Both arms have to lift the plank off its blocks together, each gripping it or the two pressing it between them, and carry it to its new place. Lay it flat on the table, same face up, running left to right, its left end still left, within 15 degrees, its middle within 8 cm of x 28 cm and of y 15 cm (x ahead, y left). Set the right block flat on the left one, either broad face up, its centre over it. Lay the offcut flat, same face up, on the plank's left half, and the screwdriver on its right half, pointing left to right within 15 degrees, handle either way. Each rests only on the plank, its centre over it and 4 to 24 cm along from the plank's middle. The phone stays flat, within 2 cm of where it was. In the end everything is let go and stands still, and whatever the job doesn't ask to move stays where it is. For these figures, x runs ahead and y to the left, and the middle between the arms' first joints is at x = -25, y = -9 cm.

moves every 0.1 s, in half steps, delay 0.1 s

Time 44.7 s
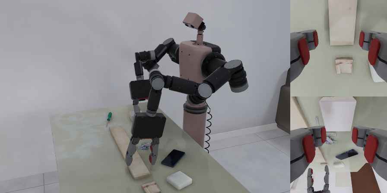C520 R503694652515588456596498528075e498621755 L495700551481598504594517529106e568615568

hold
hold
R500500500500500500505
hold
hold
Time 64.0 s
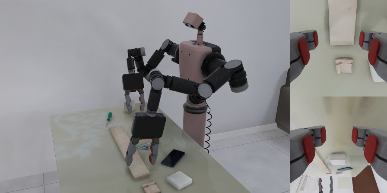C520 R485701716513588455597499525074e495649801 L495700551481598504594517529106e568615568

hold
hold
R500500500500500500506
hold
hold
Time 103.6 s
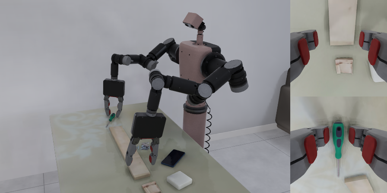C520 R444713723494600501598506481052e494621761 L495700551481598504594517529106e568615568

hold
hold
hold
hold
R498504493494502500500
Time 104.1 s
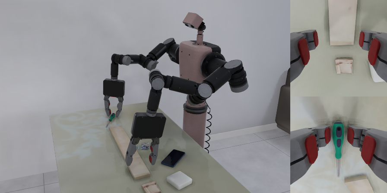C520 R444713723494600501598506481052e494622762 L495700551481598504594517529106e568615568

R497506486486504497500
R497510486485504494500
R494510487484502496500
R495506490492502499500
R498506493
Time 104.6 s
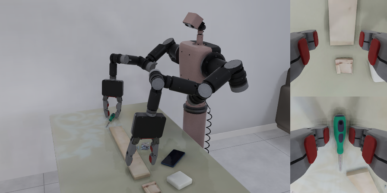C520 R442715720496599490598501478049e493626765 L495700551481598504594517529106e568615568

R500506496500500500492
R501504498500500500489
R500504500500500500492
R500504500e493498508
R500506500e492498510
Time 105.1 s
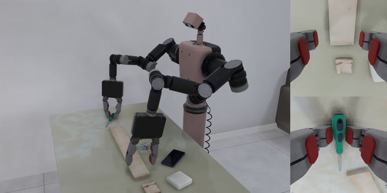C520 R442715719496599490598501478033e493626766 L495700551481598504594517529106e568615568

R499506502500500500493
R500506500500500500490
R500508500
R500508500
R500508500500500500493
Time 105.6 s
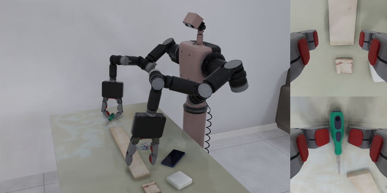C520 R442716719496599490598502478016e492626767 L495700551481598504594517529106e568615568

R500510500500500500489
R500508500
R502504501
hold
R500496500
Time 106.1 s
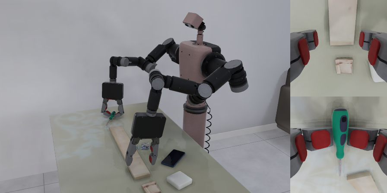C520 R442718719496599490598501478000e492627767 L495700551481598504594517529106e568615568

R500488500
R500482500
R498476499
R500476500
R500476500
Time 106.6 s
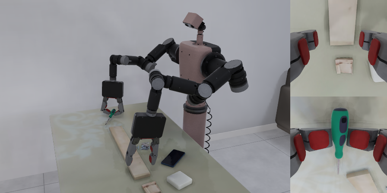C520 R442714720496599490598502478000e492625767 L495700551481598504594517529106e568615568

R499486497e495484502
R499496497e495488502
hold
hold
hold
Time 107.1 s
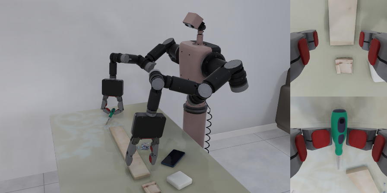C520 R442712719496599490598502478000e491624767 L495700551481598504594517529106e568615568

hold
hold
hold
hold
hold
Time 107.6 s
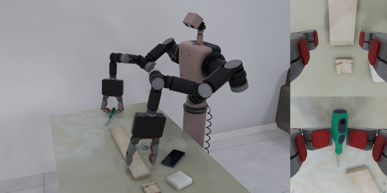C520 R442712719496599490598501478000e491624767 L495700551481598504594517529106e568615568

hold
R499506502
R499516502
R500514500501500498500
R500510500e499488497
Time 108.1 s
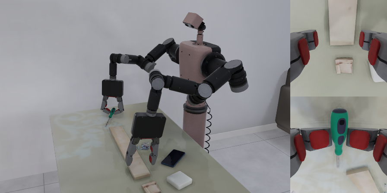C520 R442715720497599490597501477000e491624768 L495700551481598504594517529106e568615568

R500502500500500500540
R501498498500500500540
R500496500500500500520
R499496502
R500486500500500500506
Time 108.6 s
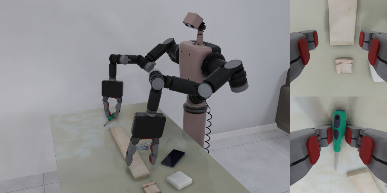C520 R442714719497599490597501478042e491623767 L495700551481598504594517529106e568615568

R500474500500500500506
R499470497500500500518
R499472497500500500521
R500472500500500500534
R500472500500498500527
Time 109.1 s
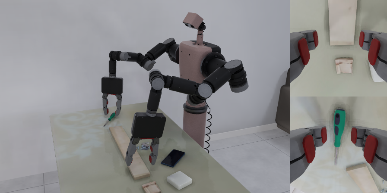C520 R442708720497599490598501478082e491619767 L495700551481598504594517529106e568615568

R500472500500500500525
R500472500500500500516
R498484499498500499506
R500494500
hold
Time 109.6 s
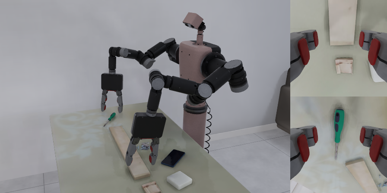C520 R442702719497599490597501478106e490616766 L495700551481598504594517529106e568615568

hold
hold
hold
R504508506508508503460
R507514511514516503460
R512516509516518504506
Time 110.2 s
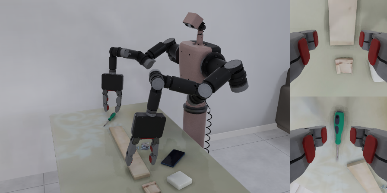C520 R443704721496600495596502472069e491617765 L495700551481598504594517529106e568615568

R511514510516520504500
R510516508510510502500
R509516510502502501506
R504520506e494532517
R501526503
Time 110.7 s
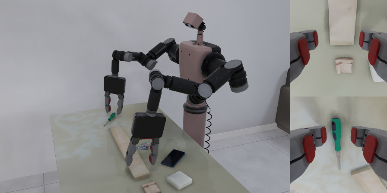C520 R445708723494600502593507464063e493618762 L495700551481598504594517529106e568615568

R499524502502500501506
R502522501
R502514501
R500510500
R500512500
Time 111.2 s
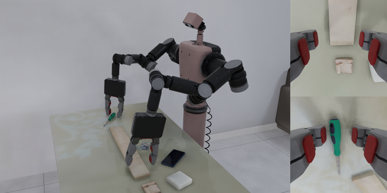C520 R445712723493600502593507464064e493621763 L495700551481598504594517529106e568615568

R500510500
R500508500e493496508
R500502500500500500483e493494508
R497500503500500500487
R500496500500500500496
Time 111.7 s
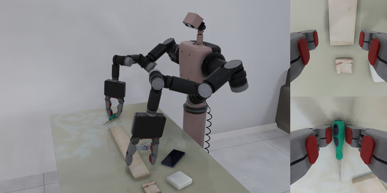C520 R445714723494600502593507464052e492621764 L495700551481598504594517529106e568615568

R500490500500500500484
R500492500500500500518
R500496500500500500519
R500490500500500500527
R500480500500500500523
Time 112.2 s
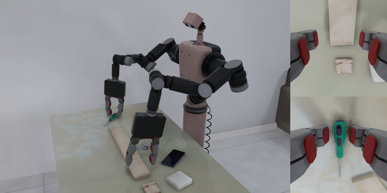C520 R445713723494600503593507464066e492620763 L495700551481598504594517529106e568615568

R500476500500500500540
R500474500500500500533
R499484497500500500512
R499496497
hold
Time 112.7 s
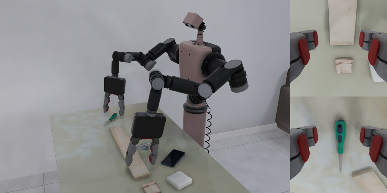C520 R445708723494600503593507464106e492618764 L495700551481598504594517529106e568615568

hold
hold
R500508494492500499488
R500516487484500496488
R502522488485502494486
R503520486484504496488
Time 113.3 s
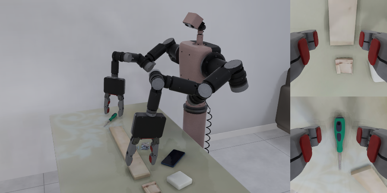C520 R445710721496600495593502463076e491622767 L495700551481598504594517529106e568615568

R503518492490502498491
R499520502498500499486
R500516500500500500492
R502512501500500500488
R502508501500500500487
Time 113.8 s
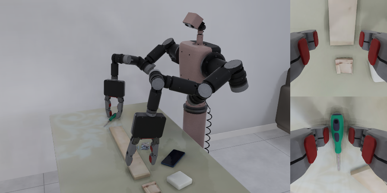C520 R445715719497599490593499462048e490628771 L495700551481598504594517529106e568615568

R499504502500500500493
R500504500
R500504500500500500491
R500506500500500500483
R500506500
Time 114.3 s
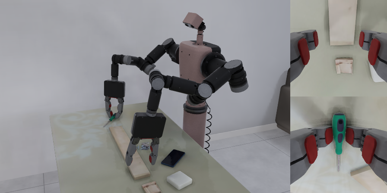C520 R445715719496599489593499462026e491628771 L495700551481598504594517529106e568615568

R500506500500500500496
R500508500500500500494
R500508500500500500496
R500508500
R500508500500500500494
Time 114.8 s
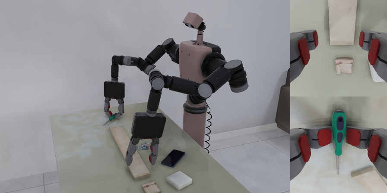C520 R445717719496599489592499462001e491629771 L495700551481598504594517529106e568615568

R499508502
R499506502
R500502500
R500494500
R500488500
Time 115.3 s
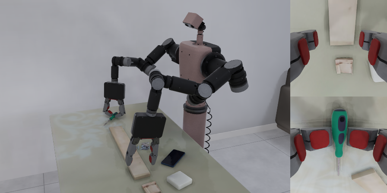C520 R445718719496599490592499462000e491629771 L495700551481598504594517529106e568615568

R500480500
R500474500
R500472500
R500470500
R499482497
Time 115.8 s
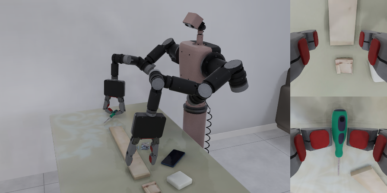C520 R445713720497599490593500462000e490627771 L495700551481598504594517529106e568615568

R499496497
hold
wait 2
R500488500
R499476502501502498500
R498472499
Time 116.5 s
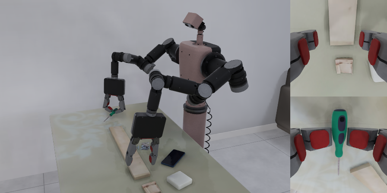C520 R445709720497599490592499462000e490625770 L495700551481598504594517529106e568615568

R498472499
R500484500
R500494500
hold
hold
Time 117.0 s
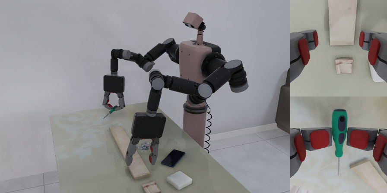C520 R445706720497600490592499461000e490622768 L495700551481598504594517529106e568615568

hold
R501502485499494502500e503498492
R503506446499480508500e508496479
R508510396496464518500e516492461
R518510359494452523500e524492451
R529506340493446525500e532486442
R539500337492444527500e537484441
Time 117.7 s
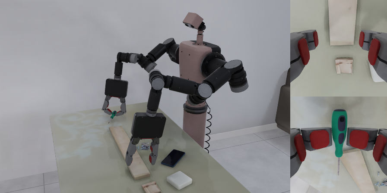C520 R448708691485597482599514494000e494620760 L495700551481598504594517529106e568615568

R547494349492448527500e536488449
R544490380494458521500e532488460
R529492426495474513500e520492475
R512496473498492506500e507498492
hold
